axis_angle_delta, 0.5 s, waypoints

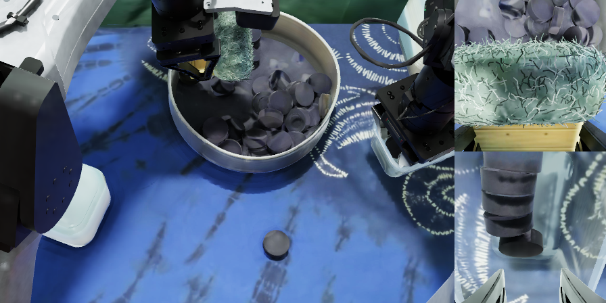R 307 -269 46, -1 0 -100, -91 -42 1, 41. L 389 -11 153, -1 -25 -97, -100 -2 2, 68. Camera 1 0 715, 41 -6 -91, -3 -100 5

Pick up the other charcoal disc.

right position: -1.9 3.2 5.9; rotation: -0.80 -0.03 0.60 15.1; gripper: 4.1
left gripper: 2.8
